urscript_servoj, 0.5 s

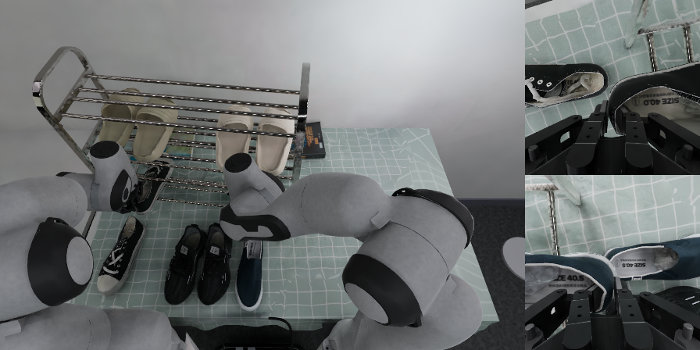R joints 64 0 -22 -140 -2 137 98, 352 3 152, -3 -6 -100, -98 18 1, 9. L joints -1 -8 14 -151 15 146 -116, 421 406 155, 3 13 -99, 94 -33 -2, 9. Camera -84 -36 1091, 55 0 -83, -2 -100 -1
servoj([1.1173, 0.0058, -0.3925, -2.4443, -0.0398, 2.3936, 1.7179]) # right
rq_move(229) # right
servoj([-0.0203, -0.1316, 0.2363, -2.6397, 0.2678, 2.5481, -2.0265]) # left
rq_move(228) # left

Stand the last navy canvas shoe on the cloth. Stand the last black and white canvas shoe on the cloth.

servoj([1.1167, -0.0275, -0.3938, -2.4768, -0.0494, 2.3891, 1.7146]) # right
rq_move(254) # right
servoj([-0.0231, -0.1640, 0.2236, -2.6643, 0.2682, 2.5409, -2.0439]) # left
rq_move(254) # left
